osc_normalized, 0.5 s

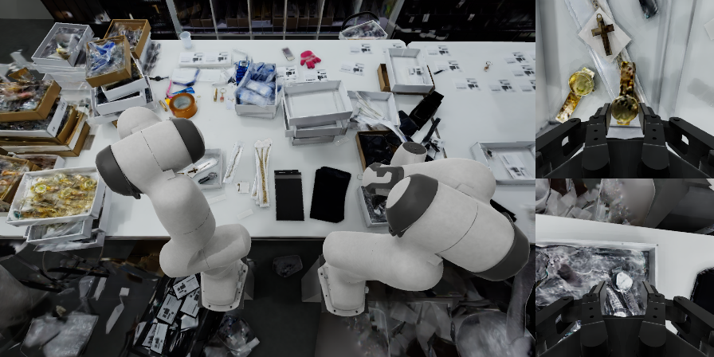R 249 -394 93, -19 -3 -98, -14 99 0, 43. L 387 506 60, 0 0 -100, -99 -16 0, 33. Camera -164 43 1113, 45 2 -89, 3 -100 -1

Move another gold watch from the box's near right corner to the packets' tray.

[0.002, 0.000, 0.003, 0.000, -0.003, 0.000, 0.00, -0.002, -0.004, -0.073, 0.000, 0.000, 0.000, 1.00]
